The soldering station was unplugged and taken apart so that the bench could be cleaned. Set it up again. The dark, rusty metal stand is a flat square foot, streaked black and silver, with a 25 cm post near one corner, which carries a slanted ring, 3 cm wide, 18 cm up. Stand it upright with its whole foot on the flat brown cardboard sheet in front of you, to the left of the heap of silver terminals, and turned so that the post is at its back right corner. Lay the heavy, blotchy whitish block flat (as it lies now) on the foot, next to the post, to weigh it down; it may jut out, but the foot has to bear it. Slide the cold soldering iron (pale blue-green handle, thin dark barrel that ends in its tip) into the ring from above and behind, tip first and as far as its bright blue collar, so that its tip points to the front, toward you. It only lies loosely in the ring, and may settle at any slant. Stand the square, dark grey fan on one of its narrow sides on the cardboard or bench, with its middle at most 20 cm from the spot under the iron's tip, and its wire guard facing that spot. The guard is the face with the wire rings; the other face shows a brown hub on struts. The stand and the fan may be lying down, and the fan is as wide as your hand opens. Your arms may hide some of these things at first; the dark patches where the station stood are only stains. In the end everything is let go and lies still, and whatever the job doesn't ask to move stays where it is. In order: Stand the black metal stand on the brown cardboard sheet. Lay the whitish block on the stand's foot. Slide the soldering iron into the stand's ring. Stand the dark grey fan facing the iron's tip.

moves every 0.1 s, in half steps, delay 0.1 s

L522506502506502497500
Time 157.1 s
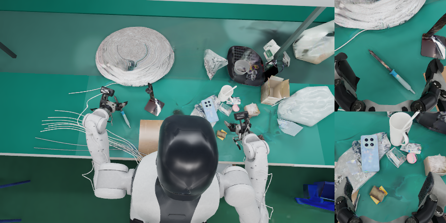C572 R602786332483557580598498521121e606766205 L430786362526560576595499469121e427777240

L545512504512504495500
L579524505519508492476
L601530507527510490476
L619540505529512485468
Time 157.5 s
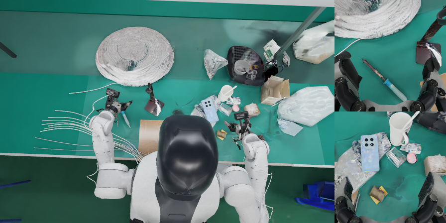C572 R602786332483557580598498521121e606766205 L438787364529551581594500467112e432778237

L623544505529514485481
L617542504525514488489
L607540503523510488500
L581530503515506491500
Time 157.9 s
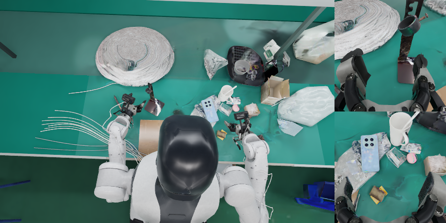C572 R602786332483557580598498521121e606766205 L462793366540528587591501458081e442779231

L560526501507506493500
L528510502
L510504501
hold
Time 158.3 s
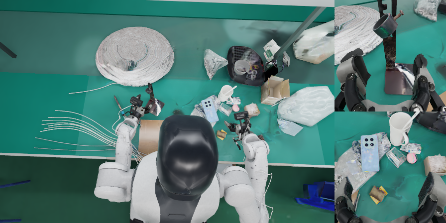C572 R602786332483557580598498521121e606766205 L474798366544519588589500455080e445779232

hold
L510514517
L517526533500502500500
L524534542500504500500
L524534548500504500500
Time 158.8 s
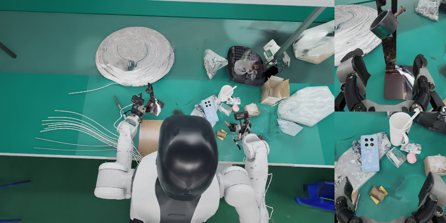C572 R602786332483557580598498521121e606766205 L475800369544519588589500455080e446780235

L522526542
L519514536
L517508531
L517506529
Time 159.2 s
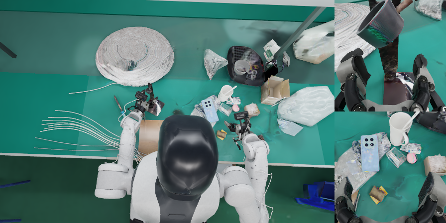C572 R602786332483557580598498521121e606766205 L480806378546519587588500453080e447781245

L510502517500502500460
L505500506500502500460
L500500500500500500460
L500500500500500500460
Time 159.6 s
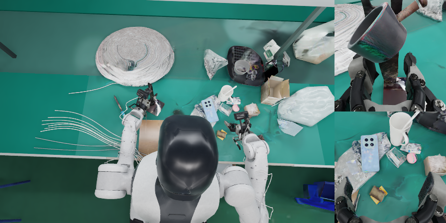C572 R602786332483557580598498521121e606766205 L482806381546518587588500453042e447781248

L500500498500500500465
L500500498500500500466
L500500498500500500466
L500500500500500500466
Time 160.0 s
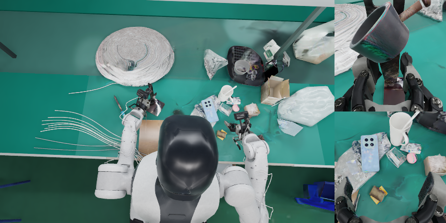C572 R602786332483557580598498521121e606766205 L482806381546518587588500453036e447781248

L500488500
L500474500
L500458500
L500450502
L500450502
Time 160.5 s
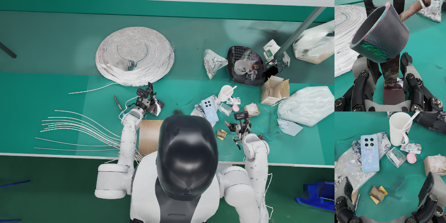C572 R602786332483557580598498521121e606766205 L482802381546520586588500453036e447781247

L498452502
L498468504
L500484504
L500492502
